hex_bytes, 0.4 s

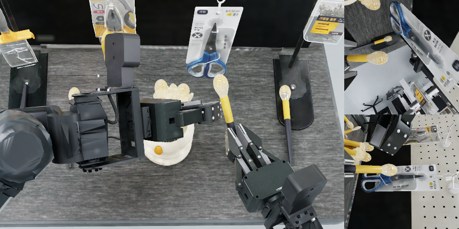R 127 688 323, -42 7 90, 91 6 42, 12. L 68 638 346, 78 47 42, 62 -67 -41, 36. Camera 875, 2 88 47, 100 -3 0

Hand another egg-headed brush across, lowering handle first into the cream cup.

8237E280080B8237EFFFF7EE8058427F47DB7D9A75
